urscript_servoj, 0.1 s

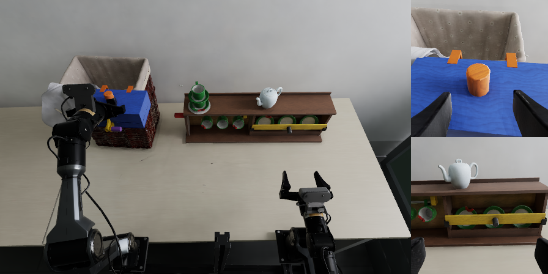R joints -1 2 -1 -5 9 6, 180 -305 231, 100 -4 -8, -4 -100 -4, 100. L joints 6 72 -80 -8 43 8, 371 319 424, 88 0 -48, 1 -100 1, 56. Camera -158 4 998, 55 0 -83, -3 -100 -3
servoj([-0.0120, 0.0305, -0.0152, -0.0935, 0.1563, 0.0993]) # right
rq_move(0) # right
servoj([0.1067, 1.2501, -1.3923, -0.1415, 0.7586, 0.1375]) # left
rq_move(112) # left

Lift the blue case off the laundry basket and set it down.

servoj([0.0940, 1.2992, -1.3599, -0.1241, 0.6550, 0.1248]) # left
